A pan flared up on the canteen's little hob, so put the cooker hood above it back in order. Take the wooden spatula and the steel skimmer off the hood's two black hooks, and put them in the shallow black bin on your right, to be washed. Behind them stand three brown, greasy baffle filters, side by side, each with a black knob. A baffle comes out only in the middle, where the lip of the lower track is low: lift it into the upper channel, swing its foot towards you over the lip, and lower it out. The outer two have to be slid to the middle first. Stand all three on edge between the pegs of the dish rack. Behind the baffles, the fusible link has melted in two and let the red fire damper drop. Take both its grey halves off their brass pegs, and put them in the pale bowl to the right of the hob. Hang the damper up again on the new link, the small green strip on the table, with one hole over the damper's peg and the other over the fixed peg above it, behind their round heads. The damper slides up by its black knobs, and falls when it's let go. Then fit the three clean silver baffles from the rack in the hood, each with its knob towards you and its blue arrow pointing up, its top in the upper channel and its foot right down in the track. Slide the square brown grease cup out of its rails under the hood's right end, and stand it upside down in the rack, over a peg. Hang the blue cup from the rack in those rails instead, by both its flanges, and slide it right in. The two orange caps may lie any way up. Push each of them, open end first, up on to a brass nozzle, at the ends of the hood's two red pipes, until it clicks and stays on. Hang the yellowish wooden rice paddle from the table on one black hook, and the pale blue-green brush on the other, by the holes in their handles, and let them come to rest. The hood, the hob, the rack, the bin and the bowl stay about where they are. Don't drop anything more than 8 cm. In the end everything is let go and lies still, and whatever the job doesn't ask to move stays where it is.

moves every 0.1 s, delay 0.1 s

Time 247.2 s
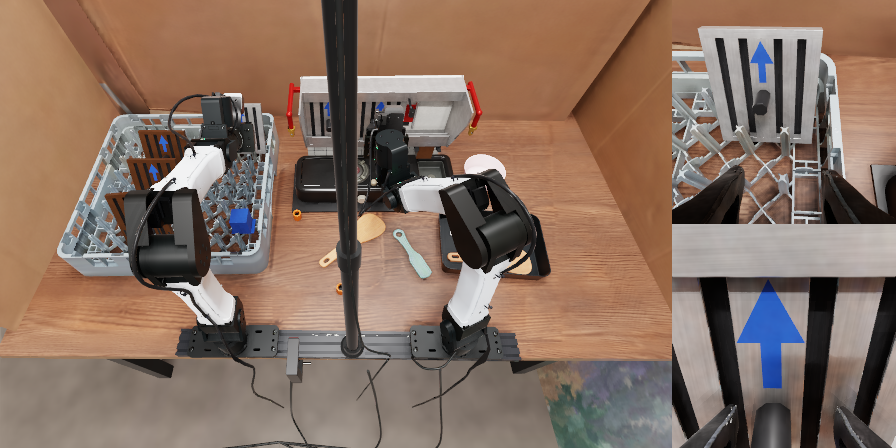C559 R531666418500511599600500500042 L439672421499559581600503500037

R520499491 L488521523496502497500
R527495493 L490525527497502498500
R527495493 L490525525497502498500
R530495493 L494532523496502498500
R531495493 L499532524498502498500
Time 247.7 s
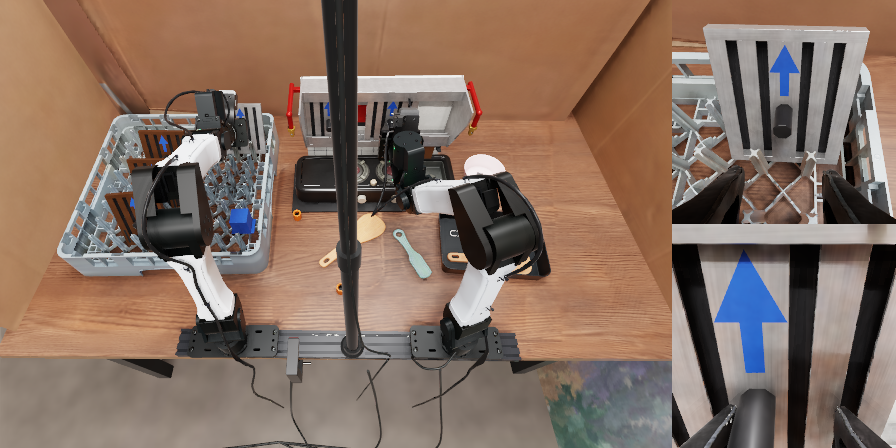C559 R540668417499513599600500501042 L433679431499562579600502500037

R537495493 L501525518498502498500
R538494493 L501520508497501497500
R536495492 L502510505498501498500
R534496492501499499500 L502507504
R534496493 L502507504
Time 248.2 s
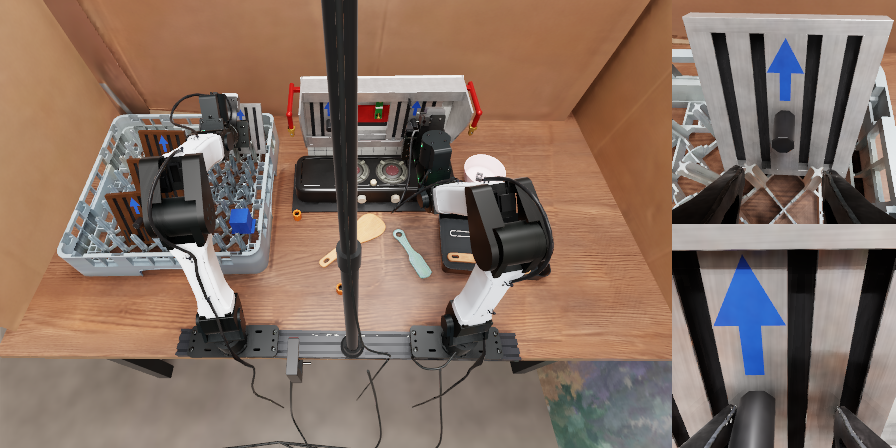C559 R553667417500513599600500500042 L432684435499562579600502499037

R532496493 L502508504498501498500
R521497492 L502508503498501498500
R509497491 L501507501
R503497491 L501505499
R511497491501504500500 L500502499
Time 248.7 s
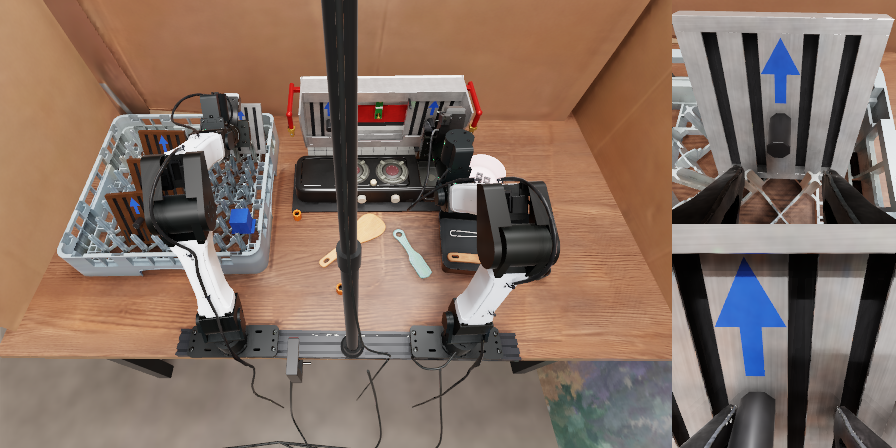C559 R564667418499513599600500501042 L433686437501562578600501498037

R519497491501507500500
R518497491501507500500
R518497491501507500500
R518497491501508500500
R512497490501506500500
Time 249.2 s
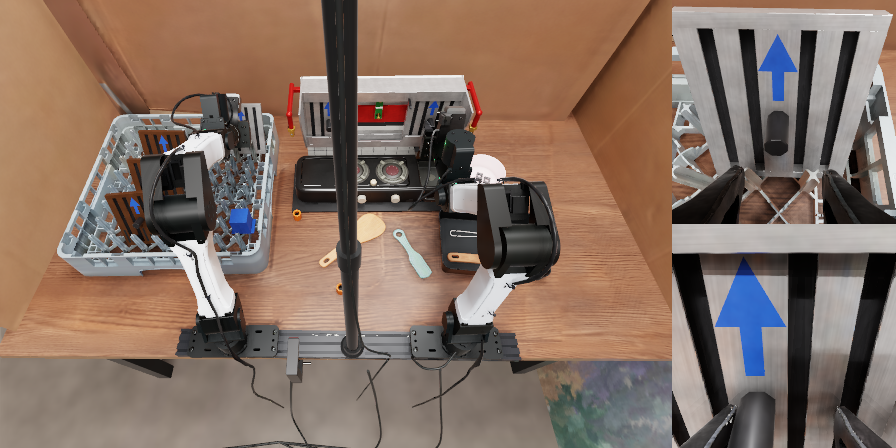C559 R564667417498513599600500502042 L433686436501563578600501498037

R508498490501505500500
R505498489501504500500
R502498489501504500500
R499498489501503500500
R497499489
R496499489500502500500
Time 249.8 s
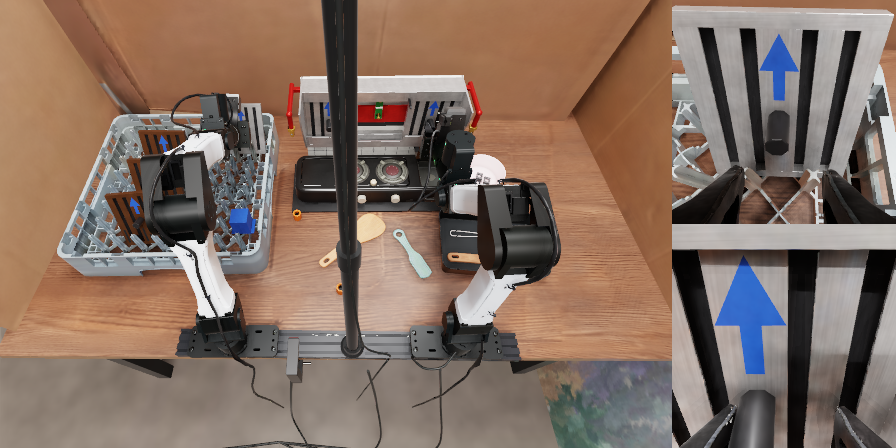C559 R564667417498513599600500502042 L433686436501563578600500498037

R494498490
R494497490
R495497490
R496497491
R497497491
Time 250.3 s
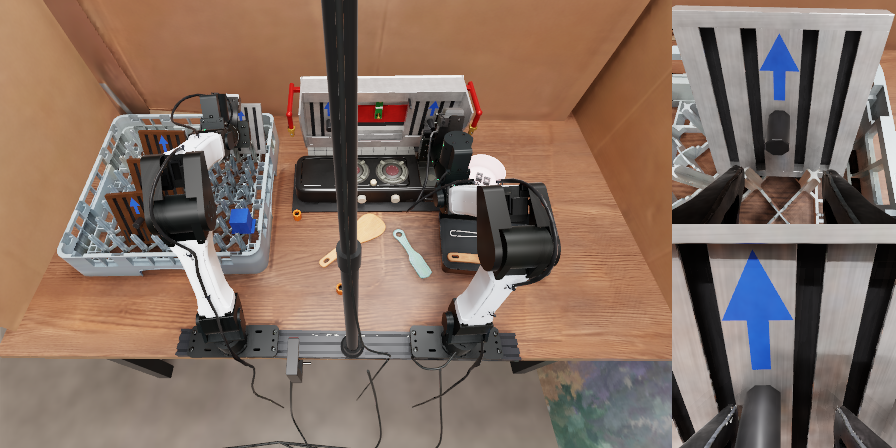C559 R563668416499513599600500501042 L433686436501563578600500498037

R496497491
R496497491
R497498493
R499500496
R500501498
hold
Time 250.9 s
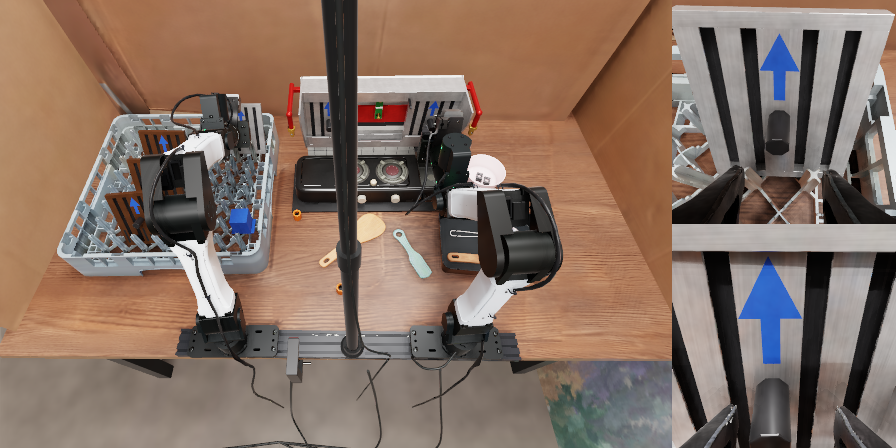C559 R562667414500513599600499500042 L433686436501563578600500498037

hold
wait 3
R500500489 L495506505501500499500
R500499478501499500500 L490513510
R506499468501498500500 L491516514501501498500
R511498464500497499500 L496514514
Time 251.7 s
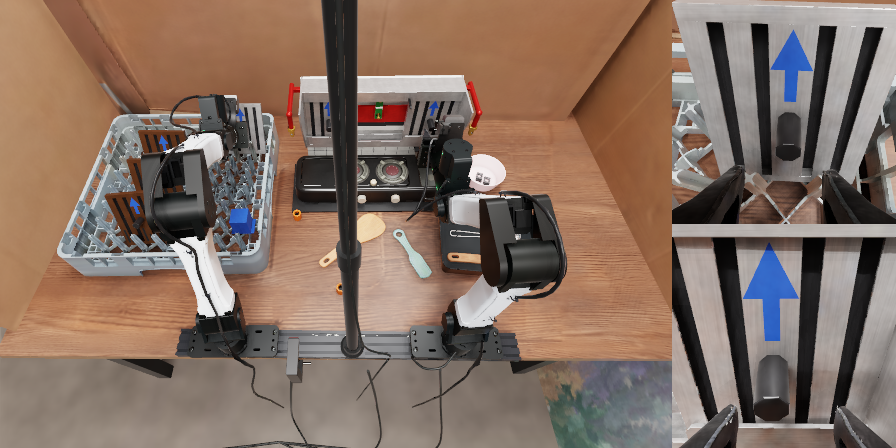C559 R563668409500513599600499500042 L431689438501563577600500499037

R511499470500497499500 L501507512502503499500
R520496475499493499500 L505503513502503499500
R525497480498490498500 L506503512502503500500
R524495481498488498500 L507503511502502500500
R510495487499488498500 L507503508
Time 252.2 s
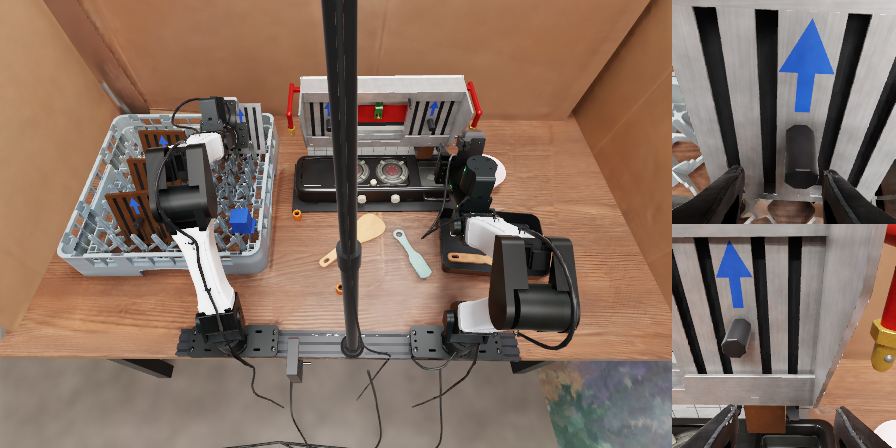C559 R571666396498515599600500502042 L430694442502564577600498499037

R504497488499488499500 L507501508
R505499489499490499500 L506500508
R507499489500491499500 L506499508
R506499490500492499500 L506500507
R504501491499493499500 L507500506
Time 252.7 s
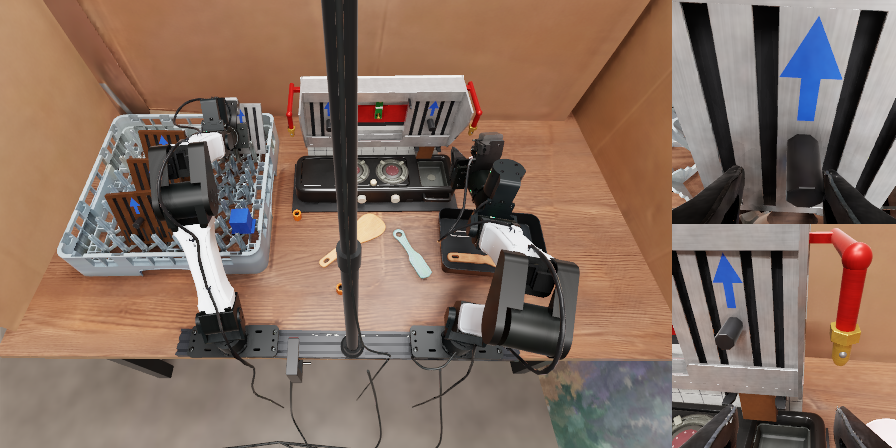C559 R575663392490515598600501510042 L430696444502563577600498499037

R504501492499494499500 L507500506
R505501493500495499500 L507500506
R505501493500495499500 L508499506
R505502493499495499500 L508499505502501501500
R503502495500496499500 L508498505
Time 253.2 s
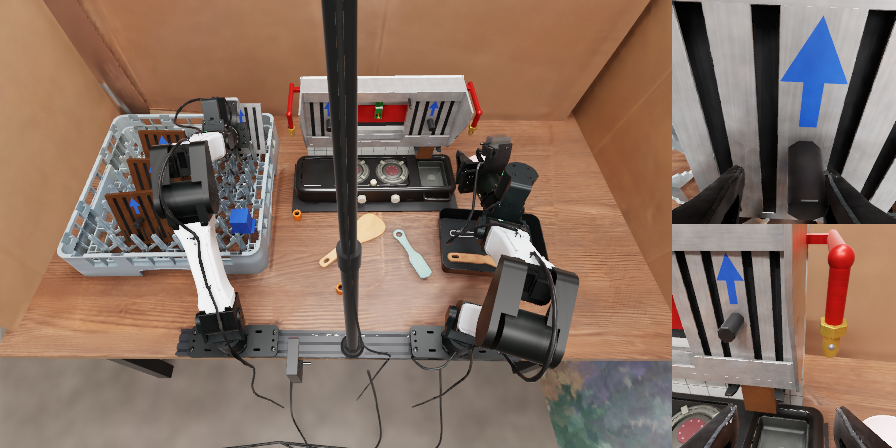C559 R578663388485515598599502515042 L429697446502563577600498499037

R502501498500497498500 L508499504
R501502499 L508499503
R502501500 L507499503
R503501500 L507498503
R503501500 L506499502
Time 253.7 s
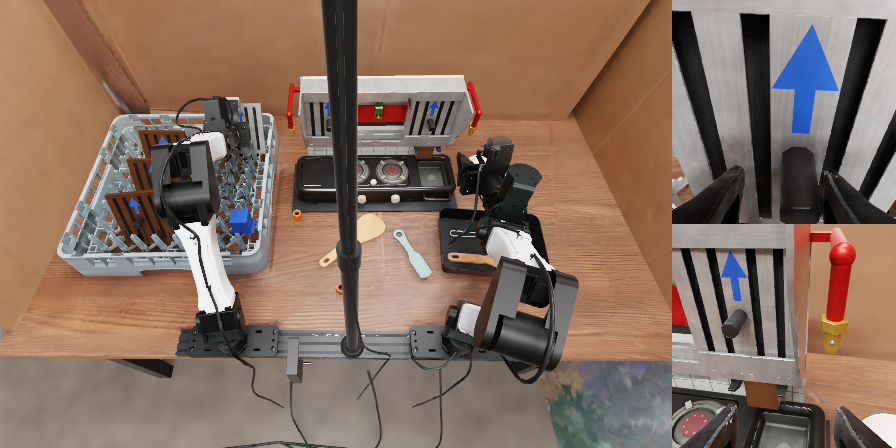C559 R578663387484515597599502516042 L431696446503562578600498498037

R502501500 L503500501
hold
hold
hold
hold
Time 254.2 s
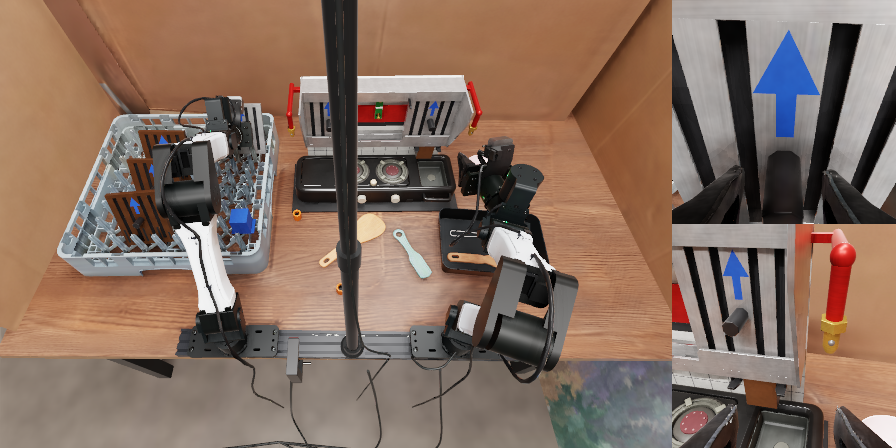C559 R578663387482515597598500518042 L432696447503562578600499497037

hold
hold
hold
hold
hold
